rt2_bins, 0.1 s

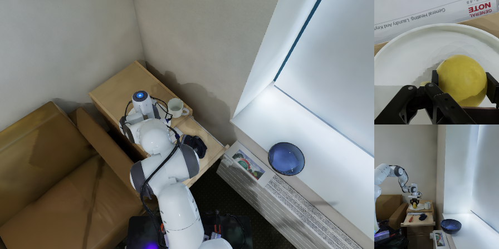R 645 241 46, 0 -1 -100, -48 88 0, 61. Camera 66 46 1290, 44 -1 -90, 1 -100 2

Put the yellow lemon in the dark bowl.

0 128 128 128 129 128 128 194
